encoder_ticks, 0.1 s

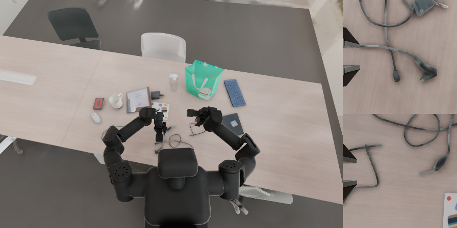R joints -37 -41 50 -106 23 53 80, 438 -173 114, 2 26 -97, 100 -9 0, 25. L joints -54 30 -71 -81 -35 -44 -84, 385 93 74, -7 1 -100, 3 100 0, 26. Camera -45 13 1342, 42 0 -91, -3 -100 -1
1628,1586,2613,836,2305,2647,2962,25,1429,2395,1235,1124,1654,1543,1094,26

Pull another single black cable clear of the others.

1634,1580,2610,819,2308,2661,2963,26,1449,2362,1222,1140,1623,1563,1112,26
